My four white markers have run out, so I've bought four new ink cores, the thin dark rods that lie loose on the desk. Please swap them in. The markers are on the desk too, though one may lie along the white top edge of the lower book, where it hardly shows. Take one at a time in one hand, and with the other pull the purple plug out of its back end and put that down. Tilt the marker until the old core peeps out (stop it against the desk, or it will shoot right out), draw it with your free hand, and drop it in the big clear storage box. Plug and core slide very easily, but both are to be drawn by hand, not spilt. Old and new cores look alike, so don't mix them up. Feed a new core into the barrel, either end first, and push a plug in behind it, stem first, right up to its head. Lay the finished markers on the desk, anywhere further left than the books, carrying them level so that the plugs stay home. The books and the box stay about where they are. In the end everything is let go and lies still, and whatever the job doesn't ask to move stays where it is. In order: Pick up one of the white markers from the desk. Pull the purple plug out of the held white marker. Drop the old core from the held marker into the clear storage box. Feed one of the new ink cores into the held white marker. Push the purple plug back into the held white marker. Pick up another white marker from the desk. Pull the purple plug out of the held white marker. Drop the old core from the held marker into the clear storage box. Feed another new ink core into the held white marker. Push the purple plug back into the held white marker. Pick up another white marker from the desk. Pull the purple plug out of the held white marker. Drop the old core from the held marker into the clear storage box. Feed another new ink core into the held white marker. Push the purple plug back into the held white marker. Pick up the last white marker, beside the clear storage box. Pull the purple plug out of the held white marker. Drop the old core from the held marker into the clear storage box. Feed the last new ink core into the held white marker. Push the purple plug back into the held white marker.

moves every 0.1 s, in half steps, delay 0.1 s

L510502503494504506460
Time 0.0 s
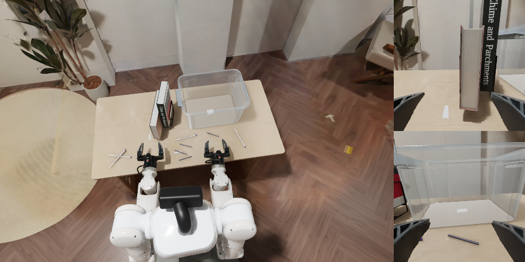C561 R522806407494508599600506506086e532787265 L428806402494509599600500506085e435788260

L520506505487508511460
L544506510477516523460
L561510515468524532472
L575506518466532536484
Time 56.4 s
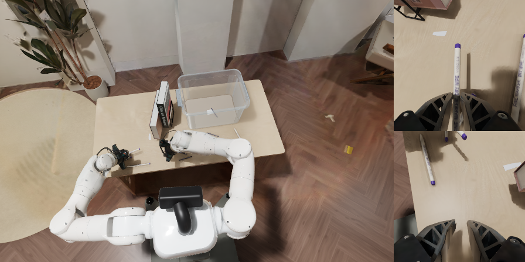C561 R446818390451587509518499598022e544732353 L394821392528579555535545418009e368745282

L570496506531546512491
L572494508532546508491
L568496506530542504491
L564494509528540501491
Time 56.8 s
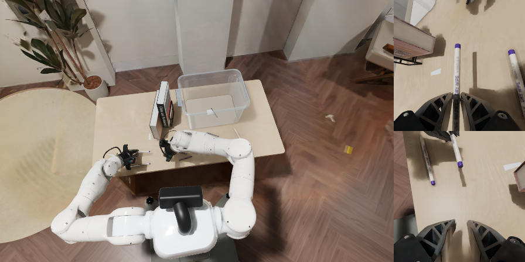C561 R446818390451587509518499598022e544732353 L408820394542567561503566425009e369746281

L554496507520528501491
L544496504514518501491
L532496500508510498491
L520496499
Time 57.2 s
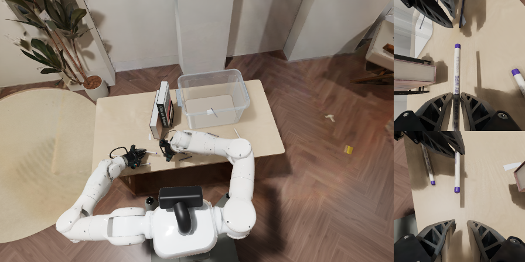C561 R446818390451587509518499598022e544732353 L419819395553559561489576436009e371751283

L510498501
L504500498
hold
hold
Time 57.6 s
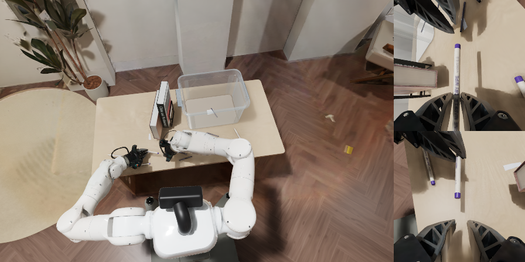C561 R446818390451587509518499598022e544732353 L420819395554558561489576436009e371751283

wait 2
R492500500
R484498501
R470498498498500500500
R464498498
R466498498
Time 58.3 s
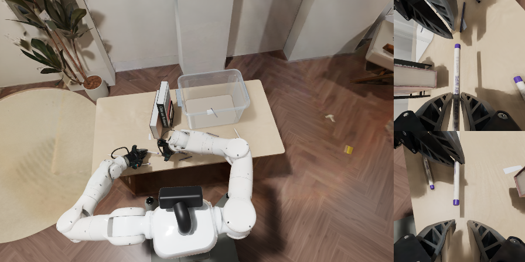C561 R442818390451587509518500598022e540732354 L420819395554559561489576436009e371751283

R472498501500502500500
R480500501
R484500499
R490500499
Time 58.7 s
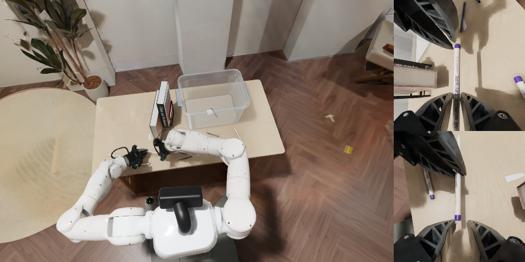C561 R438818391451587510519499598022e537733354 L420819395554558561489576436009e371751283

R494500498
R496500496498498500478
R496500496498498500478
R498500500500500500491
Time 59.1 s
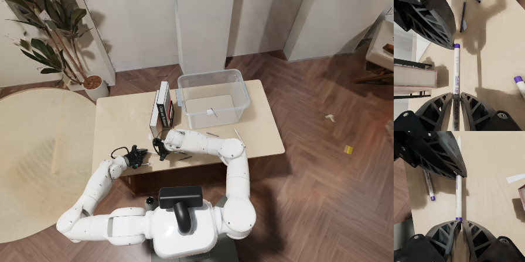C561 R437818390451587509518501598006e536733354 L420819395554558561489576436009e371751283

R498500500502500498494
R498500500500500498494
R498500500500500500494
R508500498
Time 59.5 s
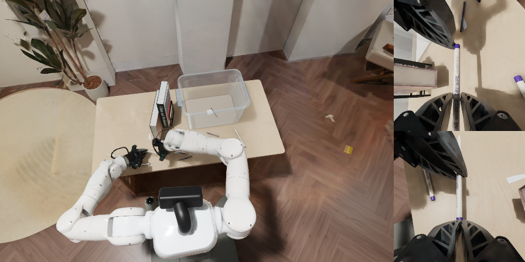C561 R437818390452587509518500598006e536733354 L420819395553559561489576436009e371751283

R518500497
R536500494
R549500491
R553502491
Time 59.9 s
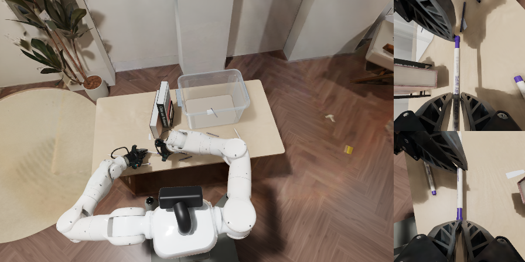C561 R443818389451587509518500598006e541732353 L420819395554558561489576436009e371751283

R552502493
R550518501 L502504502500500504491
R550534511 L502508500502500506491
R547552517498498500494 L504520500503502516491
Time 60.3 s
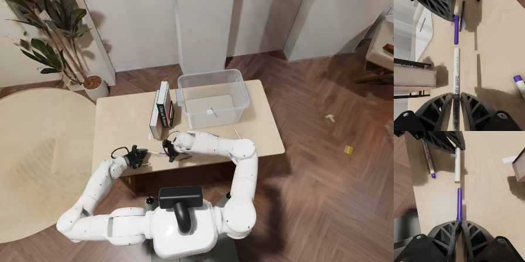C561 R452820389451586510518499598006e548732352 L420819395552559561487576437009e371751283

R545562522 L504536498505500528491
R535556514 L510524499506500532491
R524544505 L512508497506502534491
R510528499 L512494497506502536491
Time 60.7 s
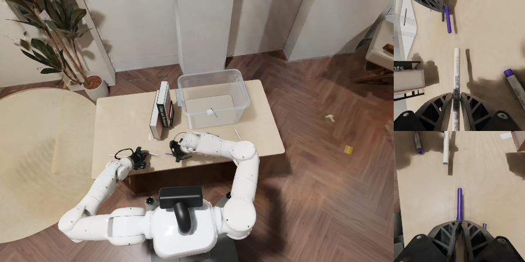C561 R459830393450586509517500598006e550735351 L420825395537568564470574439009e372752283

R504518498 L512486499508500536491
R500508496 L512486501506502528491
R502506496 L512490499503502518491
R502506496500500500515 L504494500501500510491
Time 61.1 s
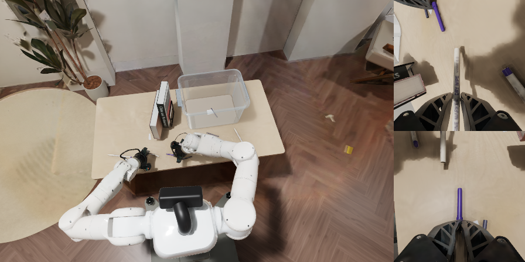C561 R459832393450586509518500598006e549736351 L422823394524571566455568442009e372752284

R502506496500500500515 L504498500
R504506496498500498512
hold
hold
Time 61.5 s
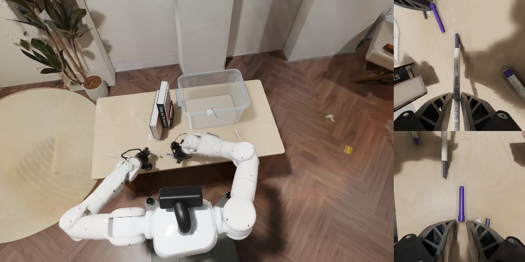C561 R459833392451587508517500598020e549736351 L422823394522572566454567442009e372753285

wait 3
R490490501
R480480501502500502500
R450474497503500512500
R428476490503500520500
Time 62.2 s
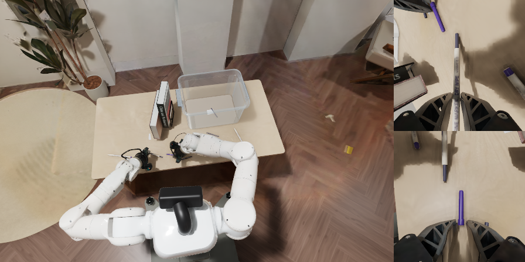C561 R455830393449585510518499598020e548737351 L422822394522572566453567442009e372753285

R423490484503500524500
R431502484503500522500
R452510489501500512500
R470514496
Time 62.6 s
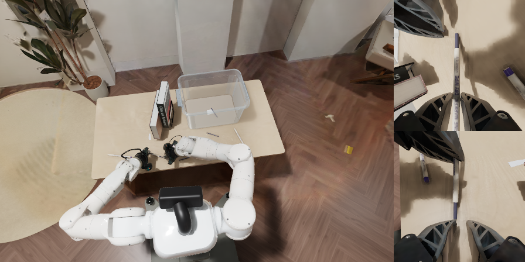C561 R443829390438578511518500598020e545741351 L422822394522572566453567442009e372753285

R484510503
R490508501
R494504500
R496502498
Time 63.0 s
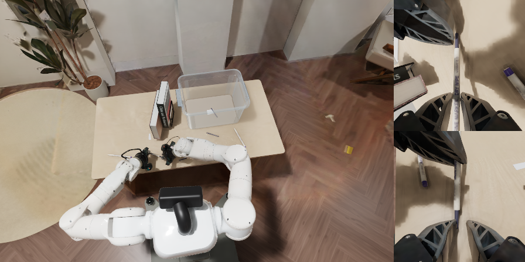C561 R440831390438577512518500598020e542743350 L422822394522572566453567442009e372753285

R496500498500500502479
R498498498500500502479
R498498500500500502491
hold
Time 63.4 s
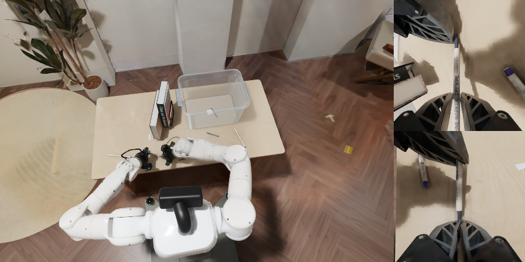C561 R440831390437577511518500598004e542743350 L422822394522572566453567442009e372752285

hold
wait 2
L488494501
L478488505
L460480508
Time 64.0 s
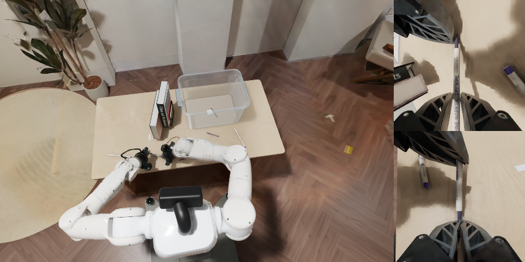C561 R440831390437577511518500598004e542743350 L421822394522572566453567442009e371751284

L447474511
L439468513
L439468513
R506494500 L449472511
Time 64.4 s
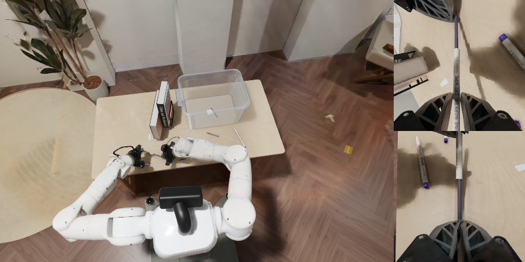C561 R440831390437577511518500598004e543743350 L410816396522572566453567442009e368745283

R510490499 L461478510
R524470497 L480488505
R538454498500502500497 L492494504
R561440513500510500497
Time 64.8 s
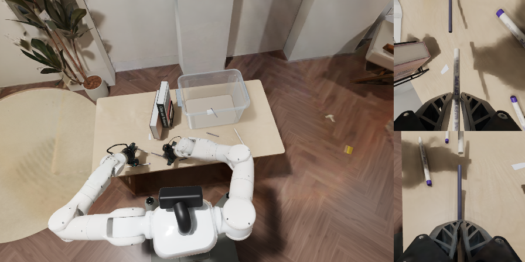C561 R445827390437577512519500598004e549740350 L405813397521572566453567442009e367742283

R577434522500516498497
R592430535502522498497 L508502498499500490491
R596430539502524500497 L518506497497500482491
R600430541500524500497 L526512495495500474492
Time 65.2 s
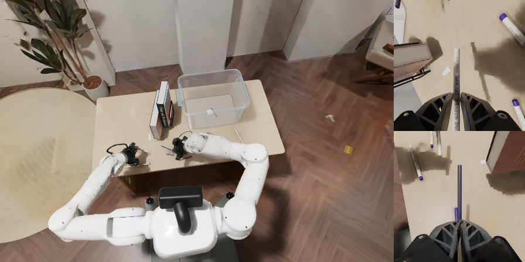C561 R460815395440578520531500595004e562733347 L407814397525571566456569442009e367742283

R600430541502524500497 L532514494496500470491
R600428543502526500497 L530516494496498470491
R600430541502526500497 L532516492494498470492
R600428541504524502497 L532514492494500468492
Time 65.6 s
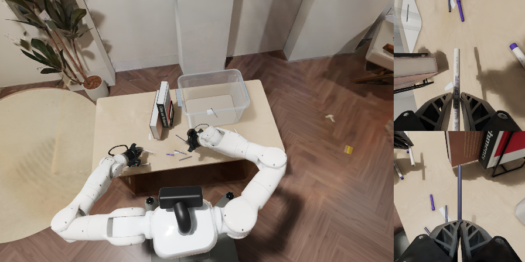C561 R482802403445578531548499588004e577726339 L414816396540566563472575440009e369746283

R600430541504524502497 L530514494494500468492
R600430541502526502497 L522514495495498476492
R600430543504526502497 L516510497497498484492
R602430543504524504497 L508506498498500492492
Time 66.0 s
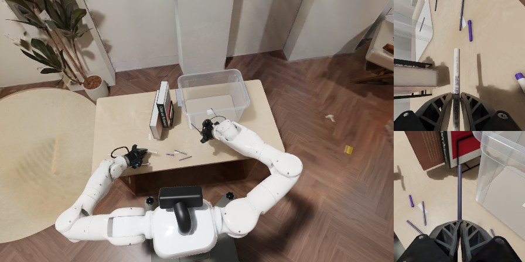C561 R502789412451577541563499578004e587721330 L420818395552559561487577437009e370750283

R602430541504524504497
R600430545504526504497
R598430545506524504497
R575444564506522504497
